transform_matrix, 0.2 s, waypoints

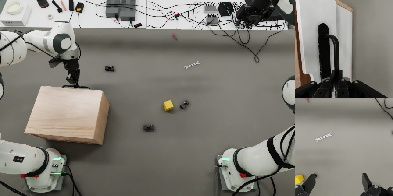R 611 -509 429, -3 3 -100, 4 -100 -3, 89. L 412 391 154, -53 3 -85, 84 -7 -53, 10. Camera -54 -17 1074, 39 -1 -92, 0 -100 1
right matrix: 0.999 0.043 -0.032 0.611 0.044 -0.999 0.031 -0.509 -0.030 -0.033 -0.999 0.429; gripper: 0.089
left matrix: 0.074 0.843 -0.533 0.412 0.997 -0.066 0.034 0.391 -0.007 -0.534 -0.846 0.154; gripper: 0.010

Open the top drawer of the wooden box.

left matrix: 0.082 0.837 -0.542 0.463 0.997 -0.070 0.042 0.387 -0.003 -0.543 -0.840 0.154; gripper: 0.000
